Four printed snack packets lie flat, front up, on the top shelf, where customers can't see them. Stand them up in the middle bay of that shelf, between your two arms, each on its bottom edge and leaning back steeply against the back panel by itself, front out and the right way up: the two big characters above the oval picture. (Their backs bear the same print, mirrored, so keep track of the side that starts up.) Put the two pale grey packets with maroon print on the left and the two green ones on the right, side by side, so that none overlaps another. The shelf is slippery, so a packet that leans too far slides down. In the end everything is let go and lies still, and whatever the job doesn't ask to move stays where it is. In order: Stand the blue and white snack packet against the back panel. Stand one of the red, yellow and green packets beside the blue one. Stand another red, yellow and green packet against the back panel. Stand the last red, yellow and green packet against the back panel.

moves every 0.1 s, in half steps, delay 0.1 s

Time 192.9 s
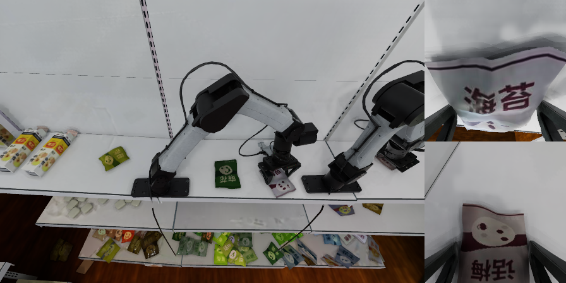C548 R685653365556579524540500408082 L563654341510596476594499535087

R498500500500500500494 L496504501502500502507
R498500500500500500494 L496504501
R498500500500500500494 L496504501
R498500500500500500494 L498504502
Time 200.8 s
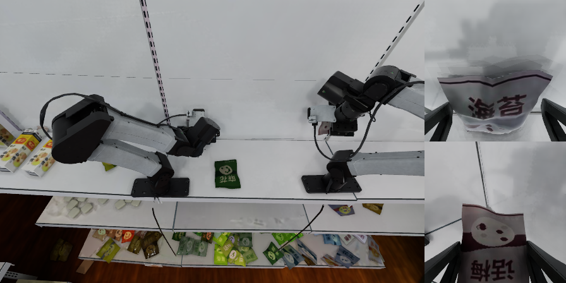C548 R607611373526582551503447585075 L486635387500542591600498501098

R442514505490460480500 L481486452486498511500
R438514506492460480500 L476462475488496500500
R431514507492458478500 L458466488480500500500
R429516507492456476500 L449478490470508508500
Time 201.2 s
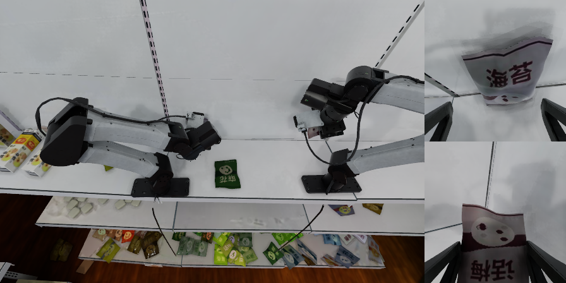C548 R596614374524583551479453586075 L481634380495552585599512498098

R427516506492456476500 L439488490462514517500
R427516506493456474500 L438492486457522524500
R427516508493456474500 L439496480454528528500
R429518509495456475500 L443496477456534526500
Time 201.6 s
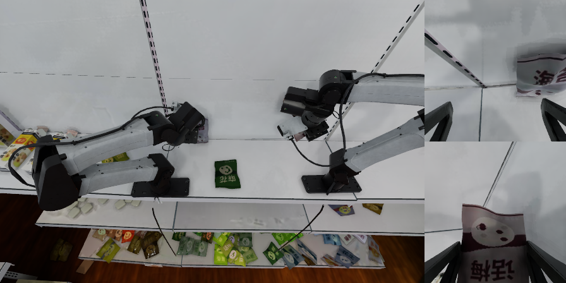C548 R582617375522582552454462580075 L466629379488565575598518500098

R450512507496466479500 L469500482466536520500
R452510505496466479500 L471498480468538518500
R444512508496464479500 L460498476464536520500
R448512506497468481500 L463496479470532517500
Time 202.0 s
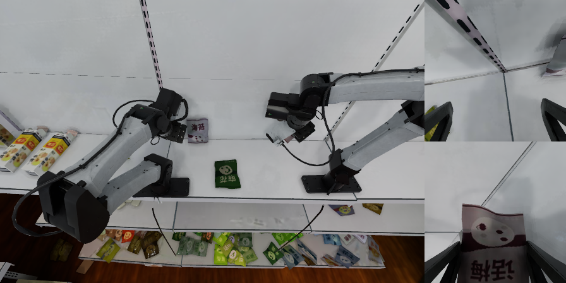C548 R572620376521582554437469572075 L455628376483577561595529491098

R450514507496466479500 L463498483469536514500
R443514509498464477500 L455504479466536516500
R448514508498466479500 L460504484469534512500
R448518508496466477500 L460508484469538510500
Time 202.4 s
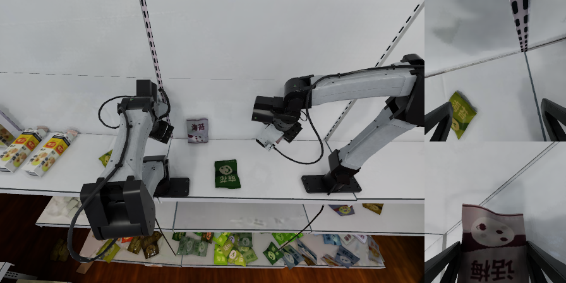C548 R562623377519581555424477561075 L443626372478585548592535481098

R443518509496464477500 L450510484468536510500
R446516508498466479500 L456510485470534508500
R448518506498464477500 L454516485470536507500
R442518507499462475500 L448522484468536506500
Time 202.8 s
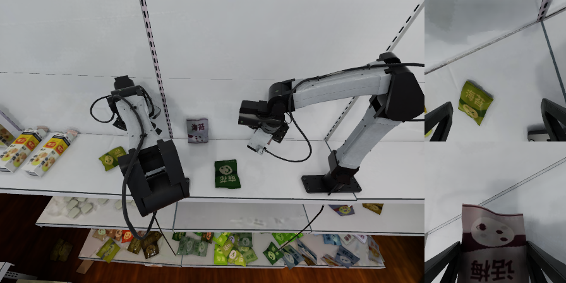C548 R552626378518580557414485548075 L433627369476591535587536467098

R448518508498466477500 L452522485473532505500
R448520508499464475500 L449526488473532505500
R443520509499462475500 L441526489471530505500
R448518508498464477500 L445524489473526503500
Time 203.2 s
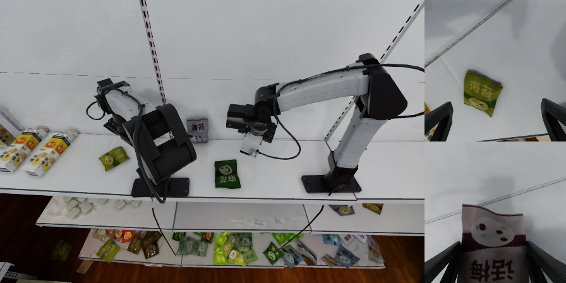C548 R542629379515580559406493534075 L423632366478595520582530452098

R448522508499464475500 L442528485471526505500
R443522509499462475500 L434532481469526504500
R448522508498464477500 L438528482471522505500
R448524508499462473500 L447540482469522500500
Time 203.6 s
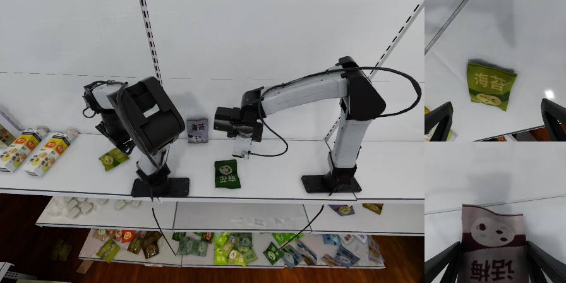C548 R531633380512579560402501518075 L412637364479597507577521439098

R446524508499462473500 L454546483470518496500
R450524507499464475500 L462546485473516493500
R462524509498470477500 L478528488483510495500
R469520514500476480500 L489510494492506498500
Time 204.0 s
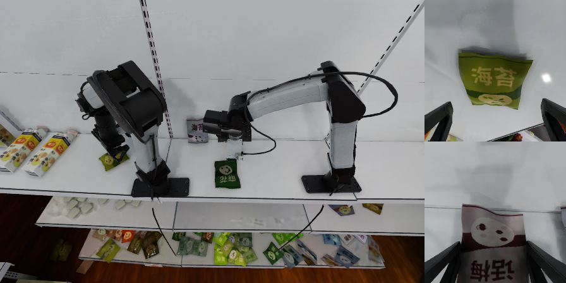C548 R523636381510579561401510504075 L406644362481598495572510431098

R473520515499480484500 L496502499
R483518515501484486500
R493514517500490488500 L500504500
R500514520500496490500 L502504502
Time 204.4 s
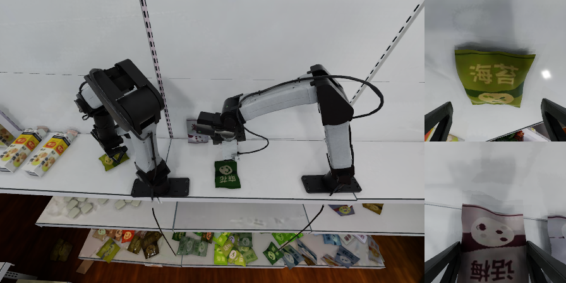C548 R517639382508579561401516493075 L404645361481598492570508429098

R503514525500500492500 L502504500
R505516525500502492500 L502504500
R509516528500502492500
R511514529500502492500
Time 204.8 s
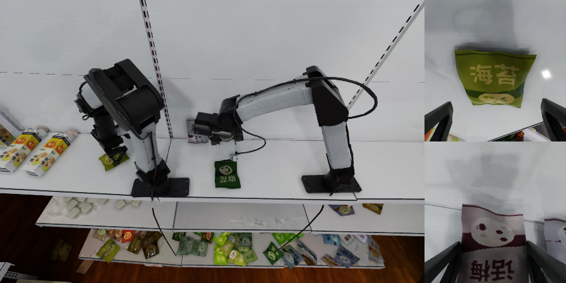C548 R515640383509579561402517492075 L404645361481598492570508429098

R510512522500502492500
R509508518501500494500
R509508516501500494500
R513508515499500494500
